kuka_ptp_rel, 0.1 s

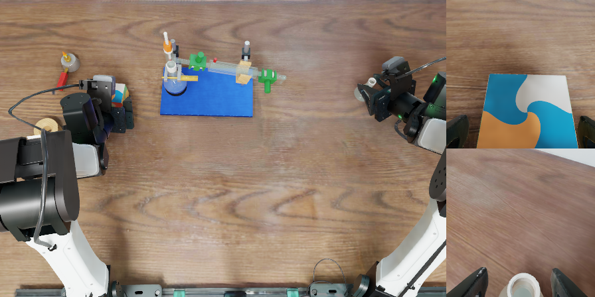R joints -22 124 61 22 -46 -33, 486 -323 55, 76 46 -45, 52 -85 1, 46. L joints 8 116 41 41 12 8, 455 287 33, 83 -7 -55, -9 -100 0, 78. Camera 31 33 906, 32 -1 -95, -1 -100 1

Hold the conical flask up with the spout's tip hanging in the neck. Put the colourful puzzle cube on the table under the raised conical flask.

R: PTP_REL {A1 0.00, A2 -0.01, A3 0.16, A4 -0.43, A5 -0.03, A6 -0.48}
R: GRIP(45.8)
L: GRIP(77.9)
